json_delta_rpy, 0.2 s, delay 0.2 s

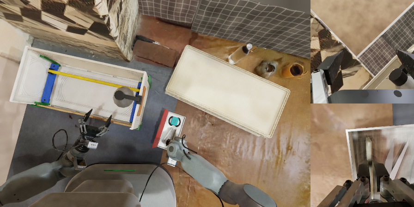R 154 -289 19, 0 0 -100, 33 95 0, 8. L 327 37 415, 79 -55 27, -26 -70 -67, 89. Camera 303 -199 1137, 9 2 -100, 0 -100 -2

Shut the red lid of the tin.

{"right": {"position": {"x": -0.5, "y": 0.0, "z": -0.4}, "grip": 0.22}}
